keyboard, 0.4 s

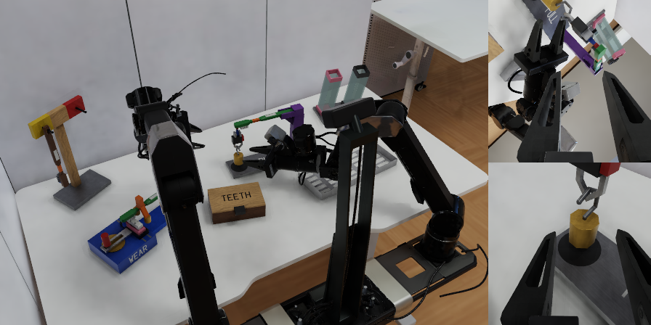R 5 859 1045, -89 20 40, 39 -9 92, 49. L -122 734 964, 51 59 62, -15 -65 75, 35. Camera 922, -1 65 76, 100 1 0

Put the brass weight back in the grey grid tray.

R> a10 f15 w5 k4 e1 j1
